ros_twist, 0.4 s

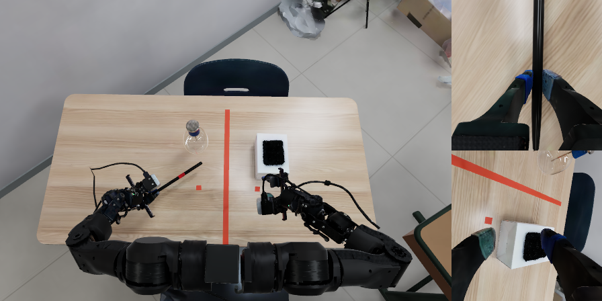R 246 -121 193, 50 53 -69, 74 15 65, 49. L 258 249 53, 38 -46 -81, -81 -58 -5, 11. Camera -30 11 1179, 37 -1 -93, 2 -100 1

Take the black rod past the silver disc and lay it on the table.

right_twist: {linear: {x: 0.000, y: 0.000, z: 0.000}, angular: {x: 0.00, y: 0.00, z: 0.00}}
right_gripper: {position: 0.050}
left_twist: {linear: {x: -0.014, y: 0.015, z: -0.044}, angular: {x: -0.02, y: 0.05, z: 0.03}}
left_gripper: {position: 0.000}
